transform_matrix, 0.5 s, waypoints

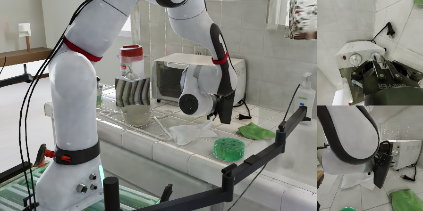R 674 -138 64, 96 7 -28, -28 0 -96, 24. Camera -646 -658 529, 81 50 -32, 52 -85 -1
matrix: 0.067 -0.278 0.958 0.674 -0.998 0.001 0.070 -0.138 -0.021 -0.961 -0.277 0.064; gripper: 0.024

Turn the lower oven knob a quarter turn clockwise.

matrix: 0.072 -0.263 0.962 0.619 -0.997 0.007 0.077 -0.140 -0.027 -0.965 -0.261 0.108; gripper: 0.042
